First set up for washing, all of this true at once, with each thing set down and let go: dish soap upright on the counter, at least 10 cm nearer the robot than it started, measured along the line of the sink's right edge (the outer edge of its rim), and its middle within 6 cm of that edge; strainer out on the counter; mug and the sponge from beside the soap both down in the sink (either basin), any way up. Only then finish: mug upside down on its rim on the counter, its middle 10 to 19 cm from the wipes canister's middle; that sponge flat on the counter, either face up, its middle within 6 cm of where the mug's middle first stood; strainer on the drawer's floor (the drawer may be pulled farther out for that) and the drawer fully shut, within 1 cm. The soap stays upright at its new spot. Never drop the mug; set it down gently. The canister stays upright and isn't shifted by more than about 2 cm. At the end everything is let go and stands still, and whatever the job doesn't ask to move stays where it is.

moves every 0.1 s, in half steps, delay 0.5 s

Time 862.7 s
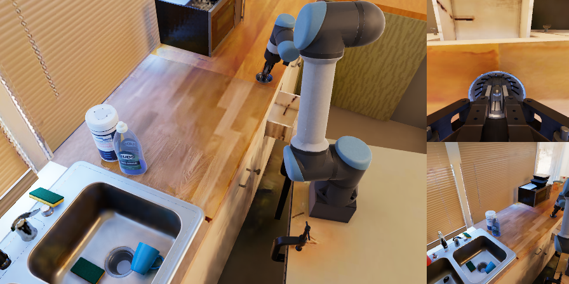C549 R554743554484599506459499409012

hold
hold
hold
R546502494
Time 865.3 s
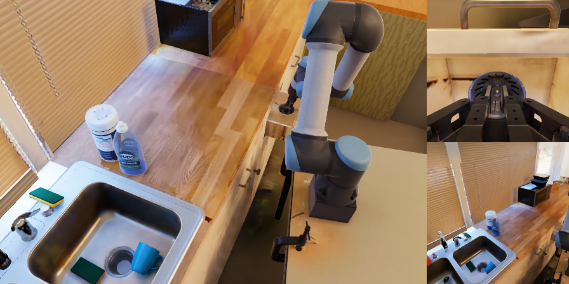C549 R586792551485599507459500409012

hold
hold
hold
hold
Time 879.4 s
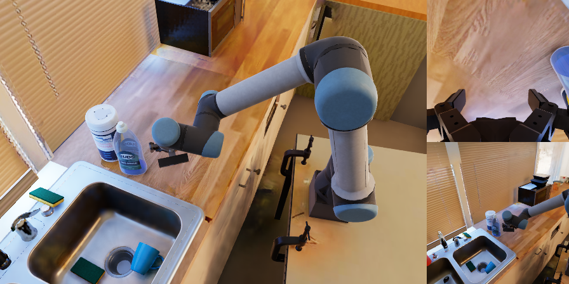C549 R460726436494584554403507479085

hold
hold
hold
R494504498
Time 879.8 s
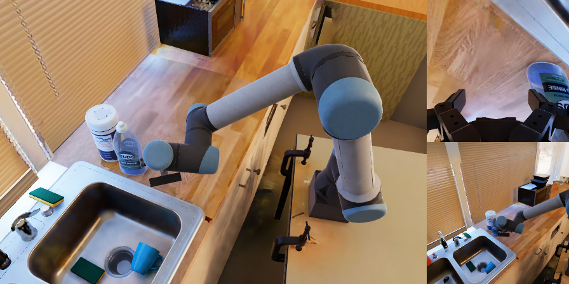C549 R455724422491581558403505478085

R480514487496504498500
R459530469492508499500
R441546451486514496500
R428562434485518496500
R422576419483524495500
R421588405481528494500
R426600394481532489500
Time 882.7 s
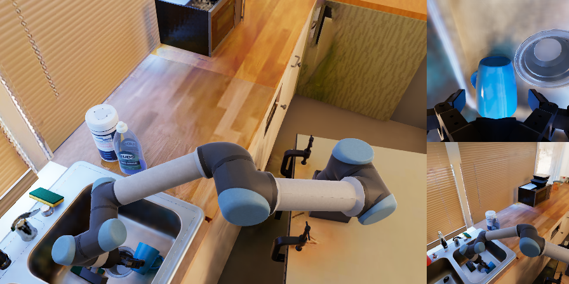C549 R430783361544586526416530545085

R497494503
R497494503
R499496502
hold
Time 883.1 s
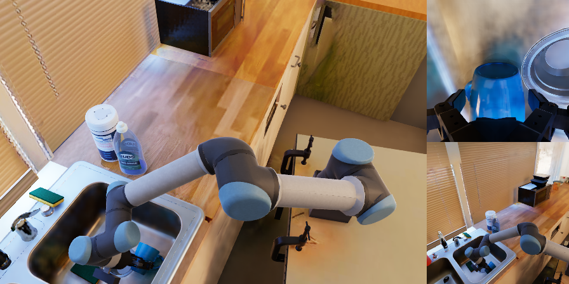C549 R436795363543587523415531544085

hold
hold
hold
R500500500500500500460
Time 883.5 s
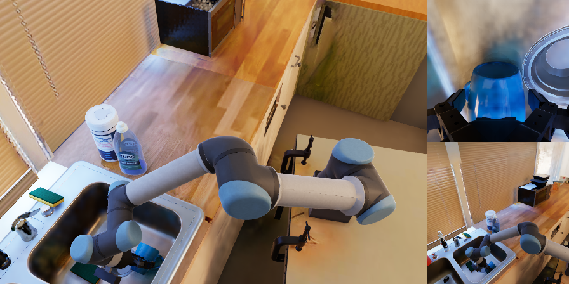C549 R436795364543588522415531543085

R500500500500500500460
R500500500500500500460
R500500500500500500460
R500474500500500500460
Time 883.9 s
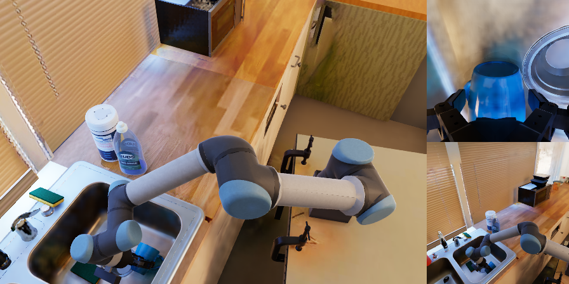C549 R436794364543588522415530544085

R502448501500500500460
R510414513488502508490
R518400525478502515490
R526390535470504520490
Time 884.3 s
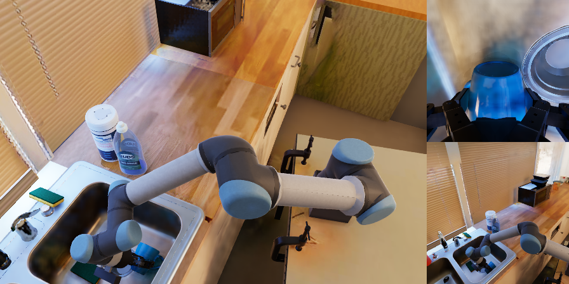C549 R436794364543588522415530544073

R525392537467504521490
R527392538466506523490
R527392538466506523490
R525392537467506521490
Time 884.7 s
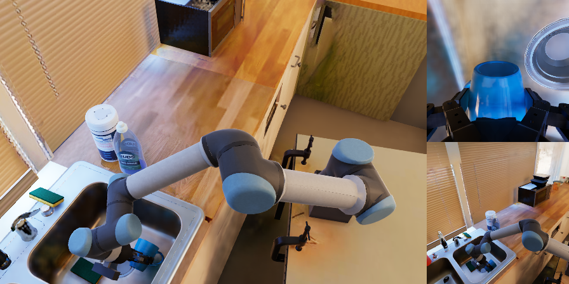C549 R437785365541589518415530543073

R527392538465506520490
R525392537466506523490
R528392536466506523490
R523408532472504519490
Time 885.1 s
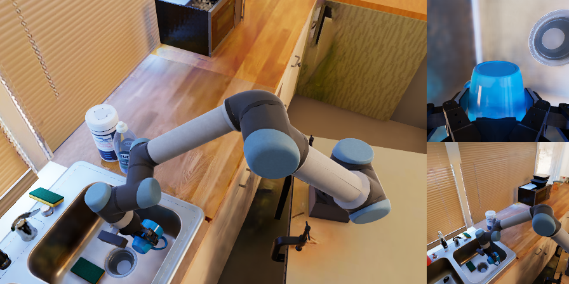C549 R442765371529596498412527540073

R519422526476502516490
R511460515488502508490
R504482506494500504490
hold
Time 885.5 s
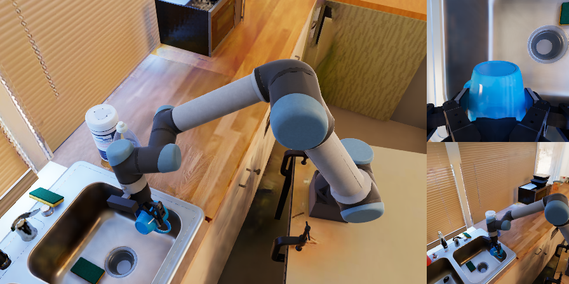C549 R446746378515596477410523538073

hold
hold
R503502514497500501490
R510500552488500502490
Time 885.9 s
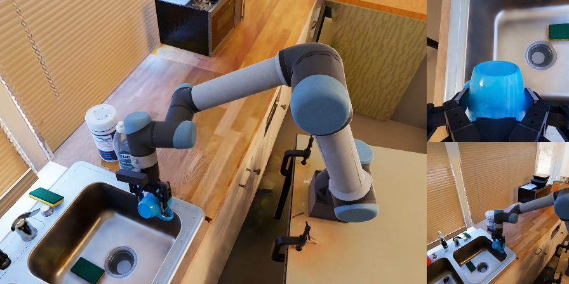C549 R449733382506593464409520536073

R521496603478500506490
R532490644467502510490
R541484663462504517490
R546480666462508523490
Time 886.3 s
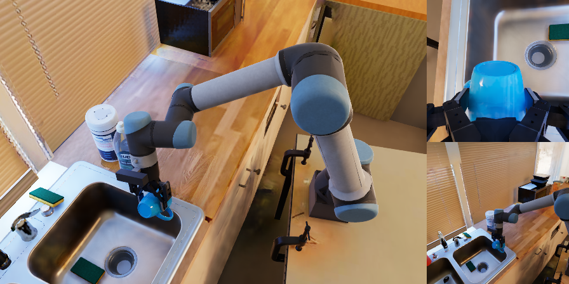C549 R449733383506593464409520536073

R548478651467510527490
R542480620476510527490
R530486578485506520490
R514494532494502508490
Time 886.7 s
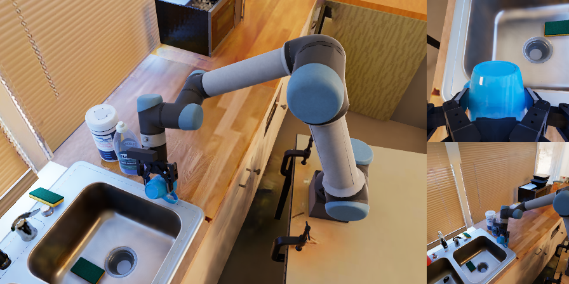C549 R453732401502587451408521534073

R506498507
hold
hold
hold
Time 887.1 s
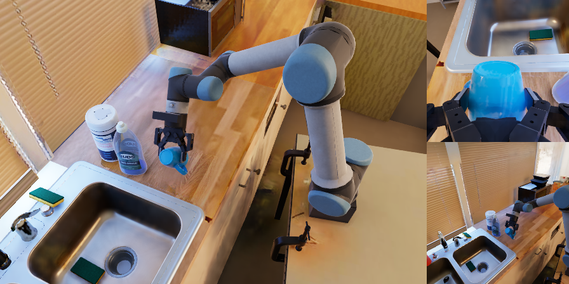C549 R461729427486575436407513535073

R496500500496500500490
R487502505488496503490
R475506513478494506490
R462510523469492511490
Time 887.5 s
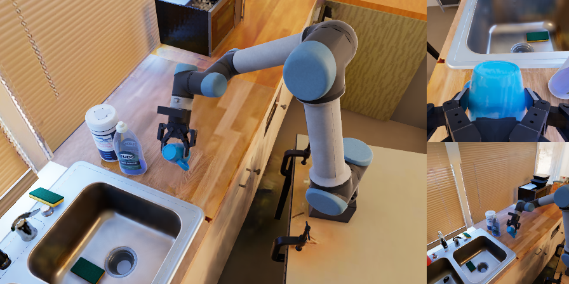C549 R462728430484574434407512536073

R448514534462494517490
R439516546456498520490
R434518559455502524490
R431522569457508525490
R430526577463514525490
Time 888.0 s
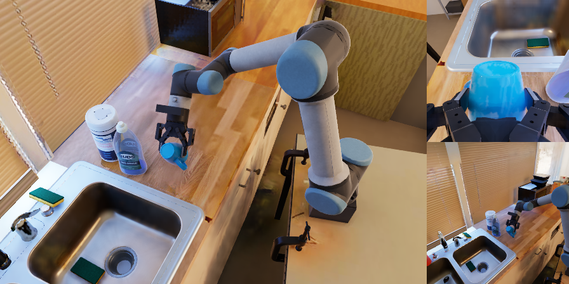C549 R460729431485567428406513532073

R436530577468518523490
R445530572474520519490
R459528561480518515490
R474522541487512510490
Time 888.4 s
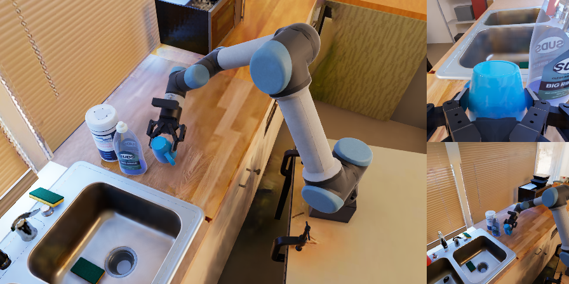C549 R451731437480547414405510528073

R489512519494504504490
R498506506
hold
R500504500
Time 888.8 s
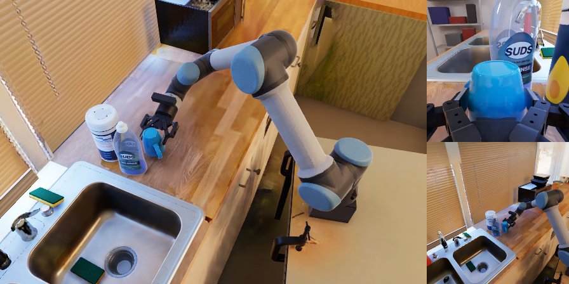C549 R438736452464522409407501537073

R500504500
hold
hold
hold
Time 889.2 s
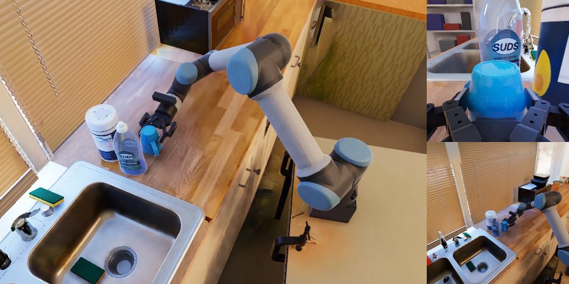C549 R436737456460517410408500540073

hold
R499502502
R499504502
R500506500
R500506500
R500506500
R500506500
R500506500
R500506500
R501506498
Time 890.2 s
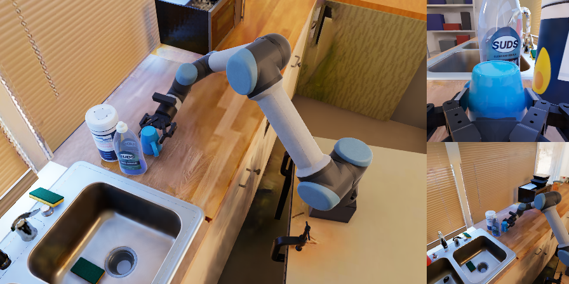C549 R436738456460517410409500540073

R501506498
R501506498
R500508500
R500500500
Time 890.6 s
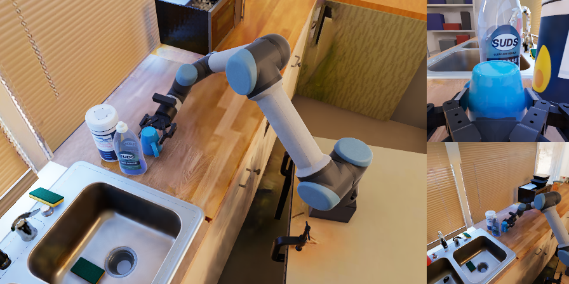C549 R436739456460517410409500540073

hold
hold
hold
hold
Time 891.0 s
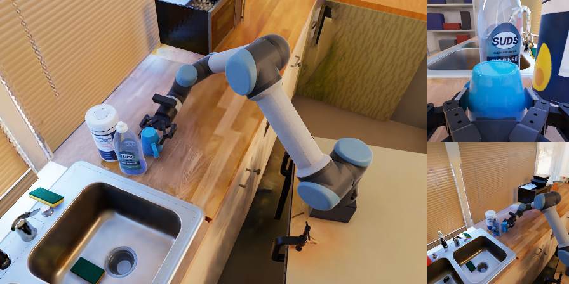C549 R436740456460518410409500540073

R500500500500500500514
R500500500500500500513
R500500500500500500513
R500500500500500500509
R508482517
R516464533
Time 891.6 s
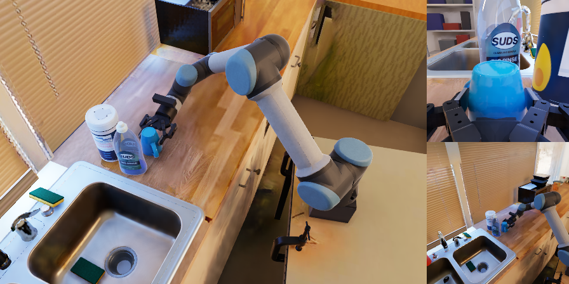C549 R436740456460517410409500540073

R524432551502498501500
R526414557
R512398518510492507500
R498398475518486510500
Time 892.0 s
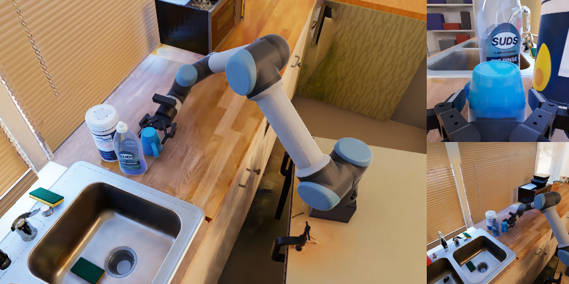C549 R436740456460517410409501540085

R484398436523480512500
R480402430522480509500
R478406423521480511500
R477406423523480512500
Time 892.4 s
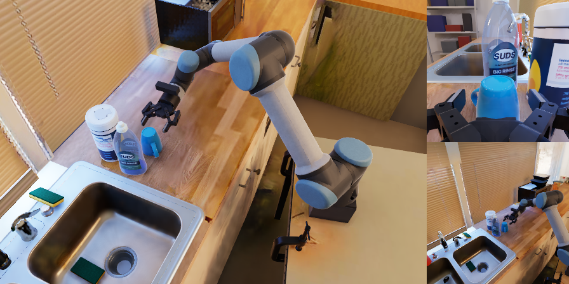C549 R439729464461518410408500539085

R477406421523480512500
R477404423524480510500
R478406423521480511500
R478406423523478512500
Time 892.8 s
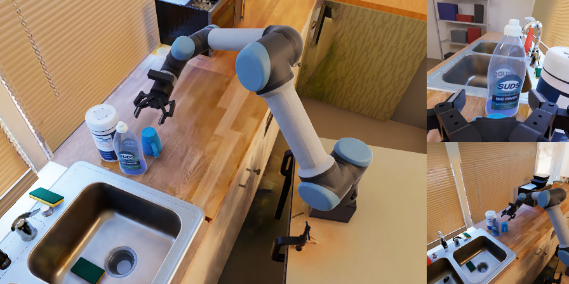C549 R437712455470527409405490529085

R482418431519482511500
R484430441517486507500
R492460468509492504500
R497478486506496502500
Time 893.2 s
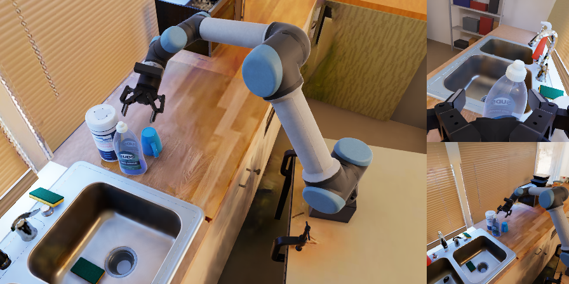C549 R433698443478537410403481516085

R502494496
R502494496
R502496496
R502494496
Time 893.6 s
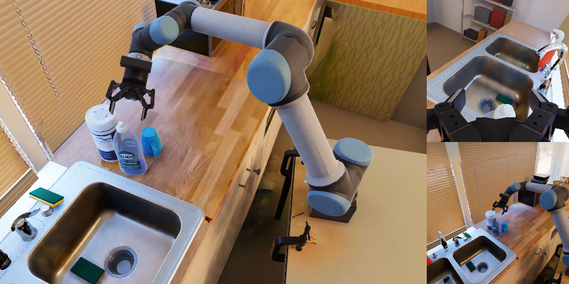C549 R429683430486547413403474502085

R501496498
hold
hold
R494506484504494502500
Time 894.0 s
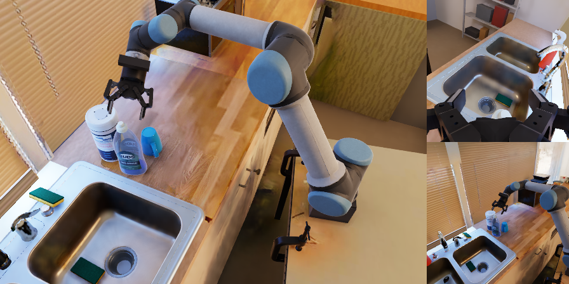C549 R429682429486548413404474501085

R475530441517478505500
R449560387538458514500
R424586337554442521500
R410596305564436528500
R403594289565438532500
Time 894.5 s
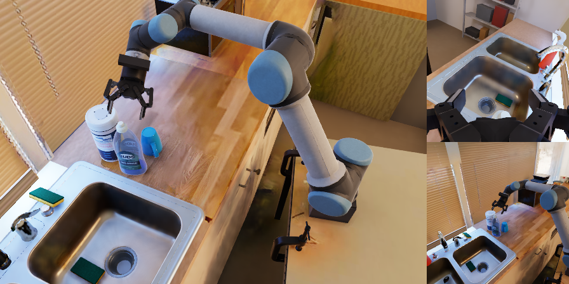C549 R429681429486548413404473500085

R409580291559446536500
R424558322547460533500
R450536378529474523500
R476518444513490510500
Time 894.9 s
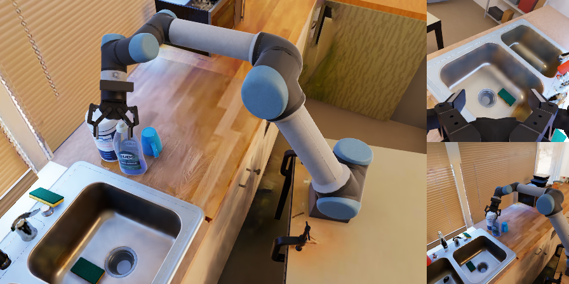C549 R420691408502567426411468468085

R493510486
R500508500
R500508500
R500506500
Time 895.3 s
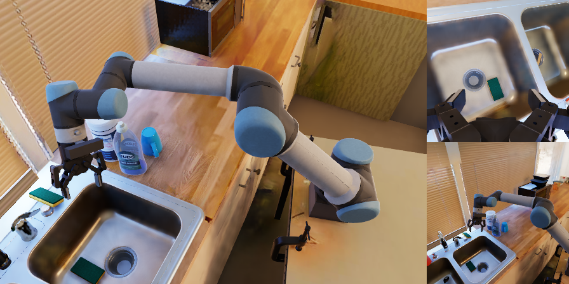C549 R406703376505588453432469434085

hold
hold
hold
hold
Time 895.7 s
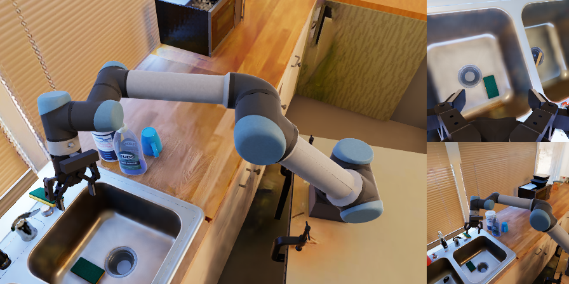C549 R403705369503591459436470429085

hold
R486534498504496502500
R455616489513488506500
R423722478523478512500
R411804464532470516500
R444712474521480511500
R458710471521480511500
R471698472519482511500
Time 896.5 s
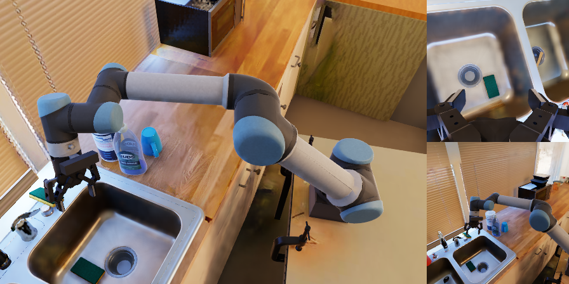C549 R402709368503592460437471428085

R475706472521480511500
R490594487511490505500
R497522497
hold
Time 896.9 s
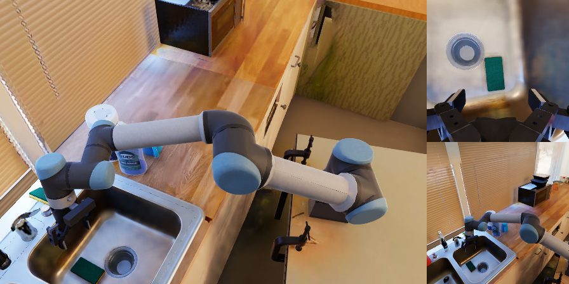C549 R389751364500597475450478416085

hold
hold
R499538493502502501500
R500608480503506503500
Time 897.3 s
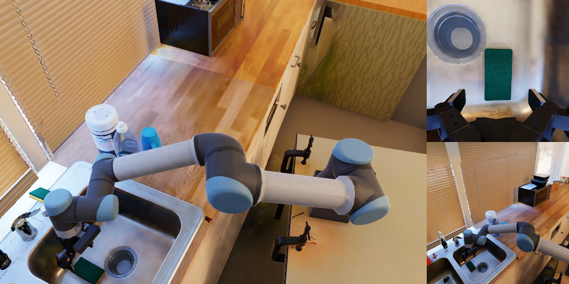C549 R385779360497599485459485410085

R499638476504508506500
R503592484503504503500
R502530494
hold
hold
